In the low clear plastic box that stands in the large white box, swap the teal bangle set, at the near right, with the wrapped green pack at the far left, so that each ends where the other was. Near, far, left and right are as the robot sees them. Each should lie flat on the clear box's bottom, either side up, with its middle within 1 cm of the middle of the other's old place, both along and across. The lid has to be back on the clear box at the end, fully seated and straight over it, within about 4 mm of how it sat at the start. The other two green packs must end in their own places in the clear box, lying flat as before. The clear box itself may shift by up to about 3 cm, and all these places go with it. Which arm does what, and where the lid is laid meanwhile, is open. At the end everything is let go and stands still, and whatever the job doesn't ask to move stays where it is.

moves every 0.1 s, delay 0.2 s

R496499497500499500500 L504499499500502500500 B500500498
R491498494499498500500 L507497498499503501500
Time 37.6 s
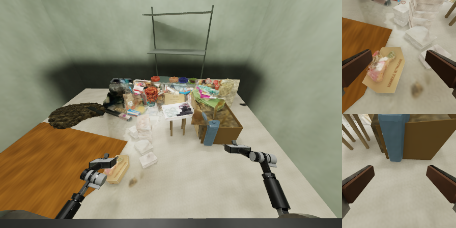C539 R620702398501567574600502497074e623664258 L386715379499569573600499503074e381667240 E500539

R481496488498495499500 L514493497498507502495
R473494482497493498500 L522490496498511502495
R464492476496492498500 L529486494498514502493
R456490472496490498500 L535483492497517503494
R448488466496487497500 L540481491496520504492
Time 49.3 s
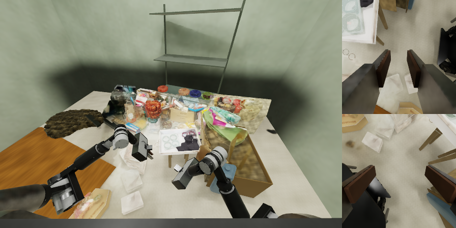C539 R510676326467591527562500578070e583660262 L471676357542591505512500401022e379642307 E500539

B519491505
B519491504
B519491504
B519491504
B519491504
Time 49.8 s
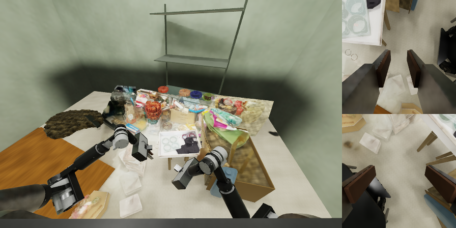C539 R510676326467591527562500578070e582660262 L471676357542591505512500401022e379642307 E500539

B519492505
B519492504
B519492504
B519491504
B519491505
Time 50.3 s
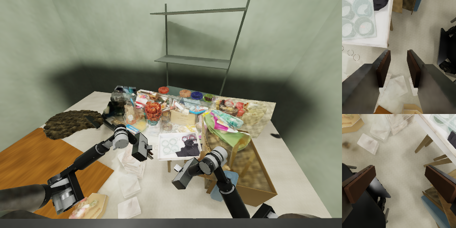C539 R510676326467591527562500578070e583660262 L471676357542591505512500401022e379642307 E500539

B520491505
B520491505
B519491504
B519491504
B519491504
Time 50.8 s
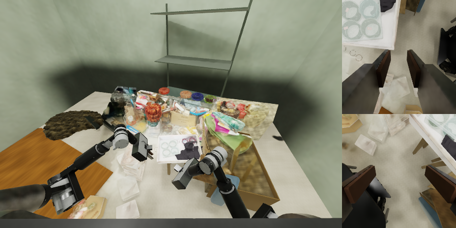C539 R510676326467591527562500578070e582660262 L471676357542591505512500401022e379642307 E500539

B519491504
B519491504
B519492504
B519492504
B519492505
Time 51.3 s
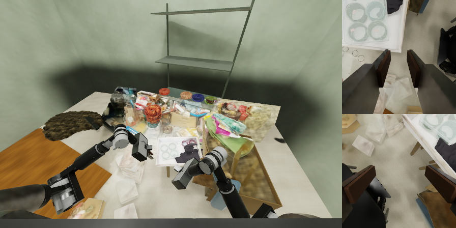C539 R510676326467591527562500578070e582660262 L471676357542591505512500401022e379642307 E500539

B519491505
B519491505
B519491504
B519491504
B519491504
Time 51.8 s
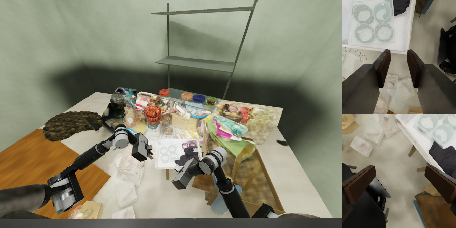C539 R510676326467591527562500578070e582660262 L471676357542591505512500401022e379642307 E500539

B519491504
B519491504
B519491504
B519491504
B519491505
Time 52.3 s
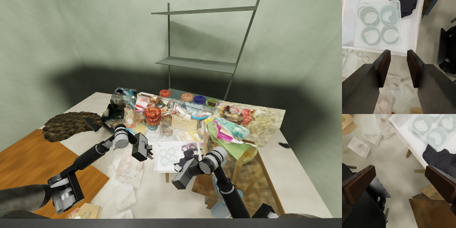C539 R510676326467591527562500578070e582660262 L471676357542591505512500401022e379642307 E500539

B519491505
B519492505
B519492504
B519492504
B519491504
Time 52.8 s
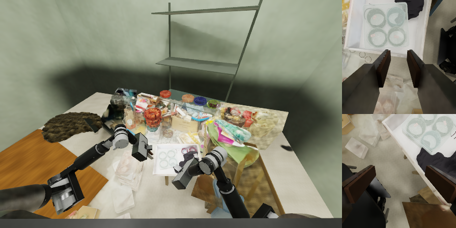C539 R510676326467591527562500578070e583660262 L471676357542591505512500401022e379642307 E500539

B519491504
B519491504
B519491504
B519491505
B519491504
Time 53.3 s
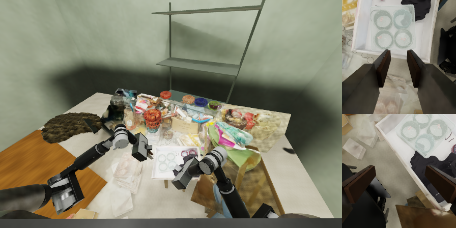C539 R510676326467591527562500578070e582660262 L471676357542591505512500401022e379642307 E500539

B519491504
B519491504
B519491505
B519491505
B519491504
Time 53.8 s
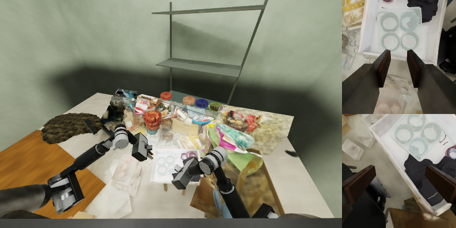C539 R510676326467591527562500578070e582660262 L471676357542591505512500401022e379642307 E500539

B519491504
B519491504
B519491505
B519491504
B519491504
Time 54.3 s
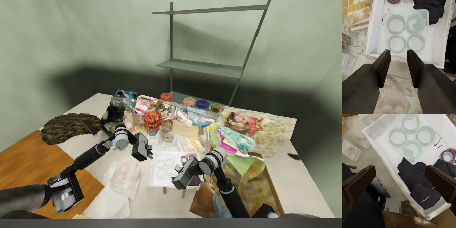C539 R510676326467591527562500578070e582660262 L471676357542591505512500401022e379642307 E500539

B519491505
B519492505
B519492504
B519492504
B519491504
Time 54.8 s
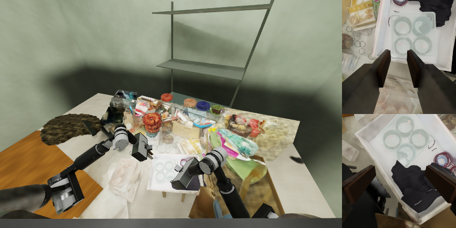C539 R510676326467591527562500578070e583660262 L471676357542591505512500401022e379642307 E500539

B519491504
B519491504
B519491504
B519491504
B519491505
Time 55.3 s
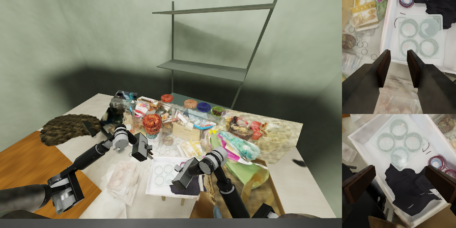C539 R510676326467591527562500578070e582660262 L471676357542591505512500401022e379642307 E500539

B519491505
B519491504
B515492504
B513493503
B512495503
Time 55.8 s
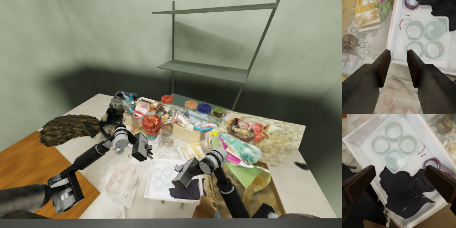C539 R510676326467591527562500578070e583660262 L471676357542591505512500401022e379642307 E500539

B511497502
B509498501
B508501501
B507503500
B506506498
